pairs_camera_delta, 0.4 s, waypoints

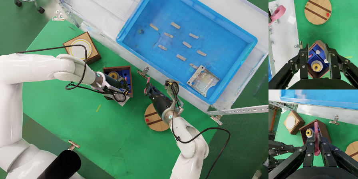R 66 -17 1181, -29 -49 82, 83 29 47, 6. L -43 15 1222, 42 21 88, -63 77 12, 36. Camera 1539, 0 -16 -99

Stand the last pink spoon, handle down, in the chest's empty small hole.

R: position x=-36 y=+18 z=+34 rotation rx=-2.0 ry=-11.8 rz=+2.8 grip=-6 | L: position x=-6 y=-8 z=+0 rotation rx=-0.9 ry=-2.2 rz=+0.5 grip=+1
